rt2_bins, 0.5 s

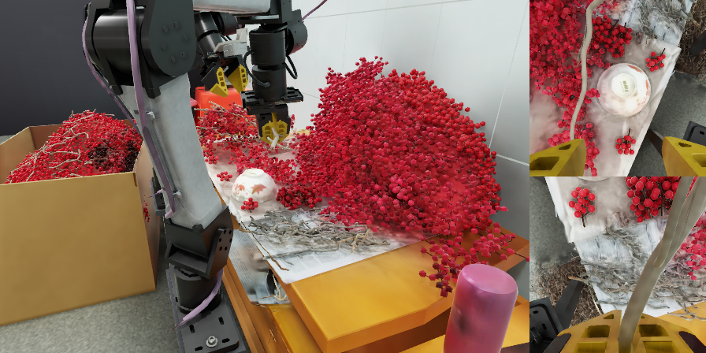R 184 -63 191, 12 13 -98, 97 -22 9, 2. L 173 172 251, 25 -48 -84, -91 -42 -3, 46. Camera -50 -642 368, 32 87 -37, 94 -35 -1

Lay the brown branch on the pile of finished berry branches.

0 129 136 125 124 127 138 255 125 123 123 125 126 120 133
